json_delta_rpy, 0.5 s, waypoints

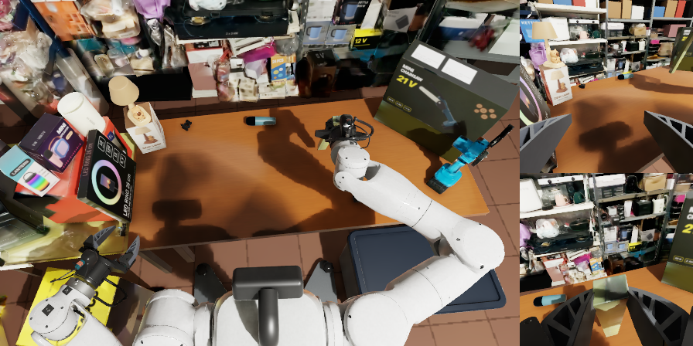R 583 -231 321, 91 -6 -41, -8 -100 -4, 26. L 254 412 251, 89 -38 -26, -39 -92 1, 90. Camera -28 1 1153, 47 1 -88, -1 -100 -2

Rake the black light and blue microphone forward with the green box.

{"right": {"position": {"x": 72.5, "y": 109.4, "z": -1.4}, "rotation": {"roll": 0.7, "pitch": -5.8, "yaw": -1.3}, "grip": 0.00}}
